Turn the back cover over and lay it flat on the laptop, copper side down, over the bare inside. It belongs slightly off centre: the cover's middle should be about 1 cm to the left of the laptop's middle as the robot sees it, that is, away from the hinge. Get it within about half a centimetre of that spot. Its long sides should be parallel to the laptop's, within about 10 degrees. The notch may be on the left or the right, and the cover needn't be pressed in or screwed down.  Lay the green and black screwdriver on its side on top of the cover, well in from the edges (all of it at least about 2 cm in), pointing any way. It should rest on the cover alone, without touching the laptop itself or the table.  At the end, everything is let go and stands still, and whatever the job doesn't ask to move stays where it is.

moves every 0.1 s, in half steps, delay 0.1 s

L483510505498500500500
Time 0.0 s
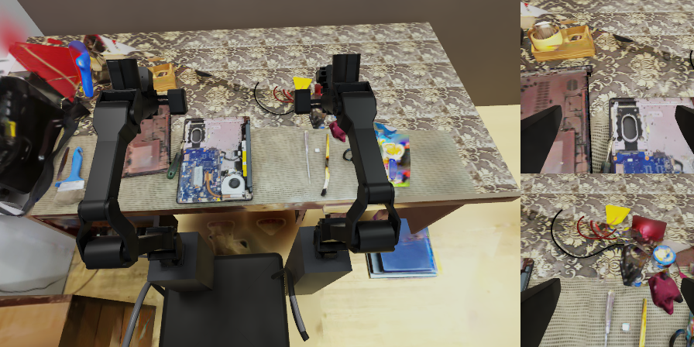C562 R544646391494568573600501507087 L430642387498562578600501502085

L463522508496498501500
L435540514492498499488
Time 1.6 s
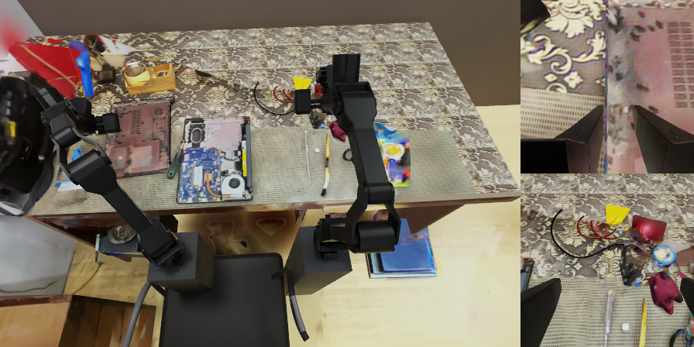C562 R544646391494568573600501507087 L358697402492583555599500513022

L497548509
L499520506
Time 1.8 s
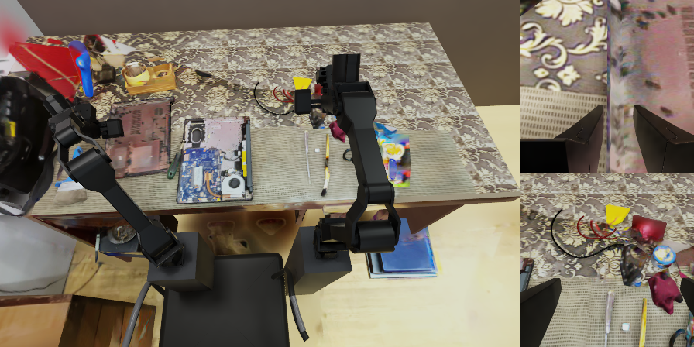C562 R544646391494568573600501507087 L358702402493583555599500513022

L498506502
hold
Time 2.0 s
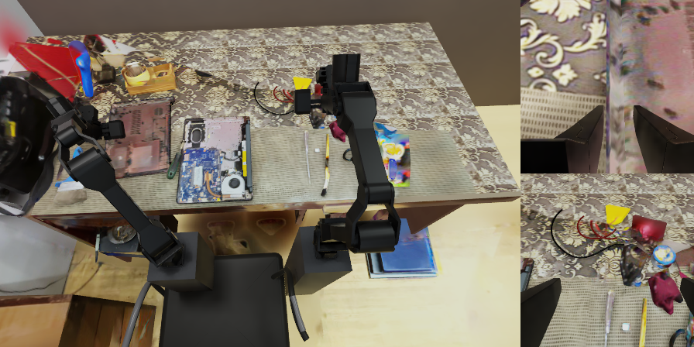C562 R544646391494568573600501507087 L358704403493583555599500513022

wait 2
L500502502
L498506502
L498508500
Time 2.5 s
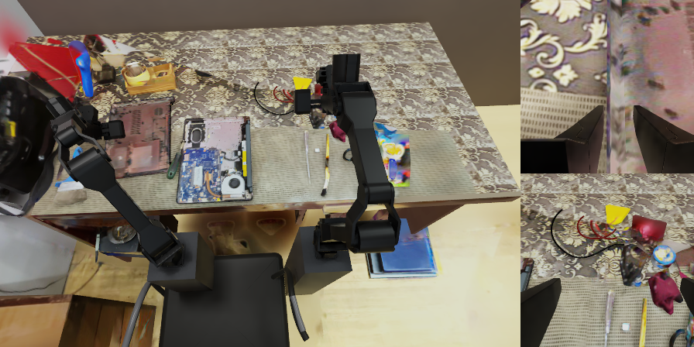C562 R544646391494568573600501507087 L358704403493583555599500513022

L500510498
L500510498
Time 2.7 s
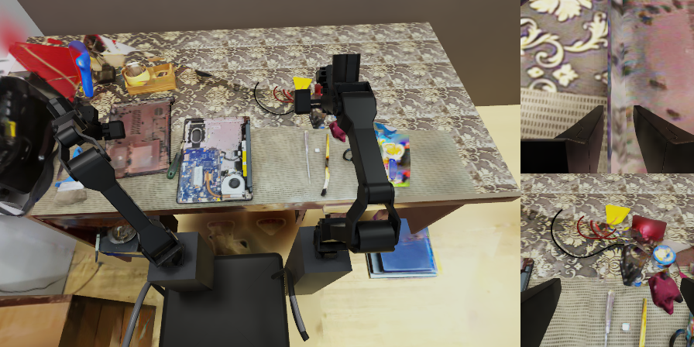C562 R544646391494568573600501507087 L358705403493583555599500513022

L500510500
L500510500
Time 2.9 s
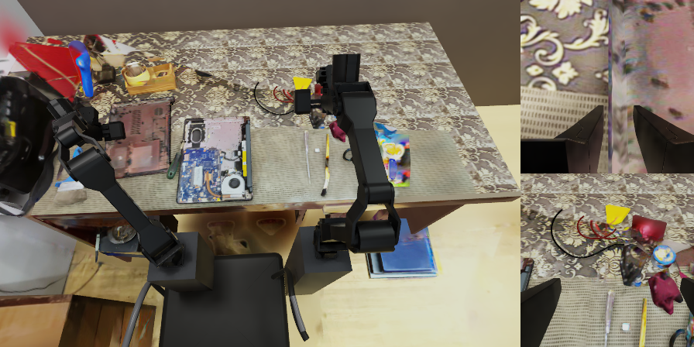C562 R544646391494568573600501507087 L358705403493583555599500513022

L500510500
L500510500
